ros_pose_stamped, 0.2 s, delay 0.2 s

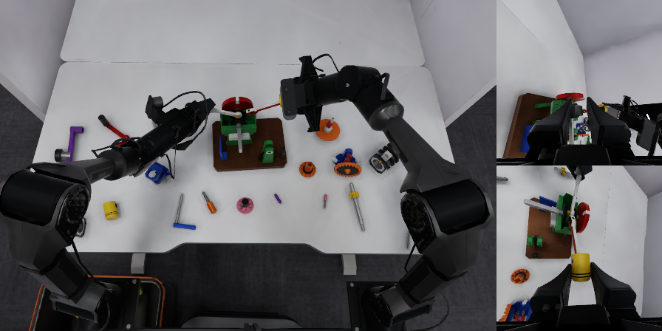R 450 -107 192, 40 41 -82, 86 15 49, 32. L 439 98 168, 74 -63 -23, -4 -38 92, 25. Camera -1 3 849, 39 -1 -92, 1 -100 2
right_pose: {position: {x: 0.4500, y: -0.1070, z: 0.1925}, orientation: {x: 0.578, y: 0.759, z: 0.298, w: 0.037}}
right_gripper: {position: 0.0315}
left_pose: {position: {x: 0.4385, y: 0.0977, z: 0.1678}, orientation: {x: 0.757, y: 0.210, z: 0.345, w: 0.514}}
left_gripper: {position: 0.0248}

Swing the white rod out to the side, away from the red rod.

right_pose: {position: {x: 0.4497, y: -0.0979, z: 0.1835}, orientation: {x: 0.579, y: 0.758, z: 0.296, w: 0.041}}
right_gripper: {position: 0.0000}
left_pose: {position: {x: 0.4332, y: 0.1022, z: 0.1519}, orientation: {x: 0.745, y: 0.233, z: 0.300, w: 0.548}}
left_gripper: {position: 0.0240}
